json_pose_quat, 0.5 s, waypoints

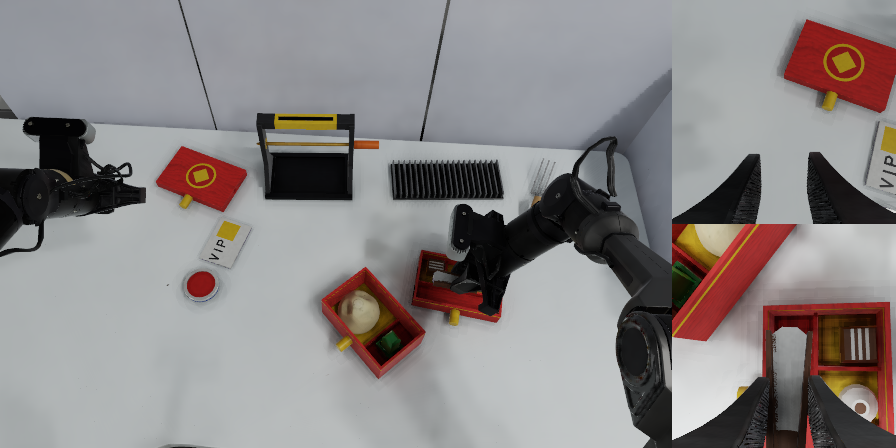R 354 -206 77, -4 44 -90, 98 -17 -13, 21. L 422 310 180, 57 0 -82, 0 -100 -1, 24. Camera 11 -37 827, 50 2 -87, 5 -100 0
{"right": {"position": [0.354, -0.206, 0.077], "rotation": [0.190, -0.754, -0.616, -0.126], "gripper": 0.021}, "left": {"position": [0.422, 0.310, 0.180], "rotation": [0.002, -0.954, 0.003, -0.300], "gripper": 0.024}}

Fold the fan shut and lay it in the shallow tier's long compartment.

{"right": {"position": [0.354, -0.210, 0.070], "rotation": [0.195, -0.748, -0.621, -0.126], "gripper": 0.000}, "left": {"rotation": [0.002, -0.954, 0.002, -0.300]}}
